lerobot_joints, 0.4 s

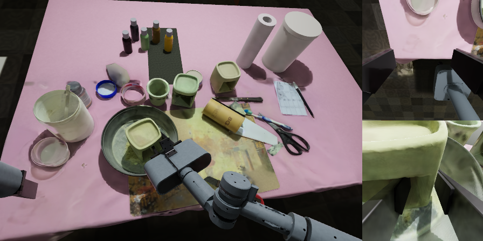R joints -8 101 23 -53 -17 37 60, 603 127 47, 74 37 -55, 44 -90 -1, 38. L joints -156 -88 103 -113 -6 131 -17, 459 421 194, 1 3 -100, 2 -100 -3, 87. Camera 381 139 615, 44 -15 -88, -12 -99 11
{"right_j1.pos": -8.0, "right_j2.pos": 101.1, "right_j3.pos": 22.5, "right_j4.pos": -53.0, "right_j5.pos": -17.4, "right_j6.pos": 37.4, "right_j7.pos": 59.9, "right_grip.pos": 43, "left_j1.pos": -156.0, "left_j2.pos": -87.8, "left_j3.pos": 102.7, "left_j4.pos": -112.6, "left_j5.pos": -6.2, "left_j6.pos": 131.1, "left_j7.pos": -16.5, "left_grip.pos": 99}

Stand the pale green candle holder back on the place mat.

{"right_j1.pos": -8.0, "right_j2.pos": 101.1, "right_j3.pos": 22.7, "right_j4.pos": -52.9, "right_j5.pos": -17.5, "right_j6.pos": 37.7, "right_j7.pos": 60.0, "right_grip.pos": 0, "left_j1.pos": -156.0, "left_j2.pos": -87.8, "left_j3.pos": 102.7, "left_j4.pos": -112.6, "left_j5.pos": -6.2, "left_j6.pos": 131.1, "left_j7.pos": -16.5, "left_grip.pos": 99}
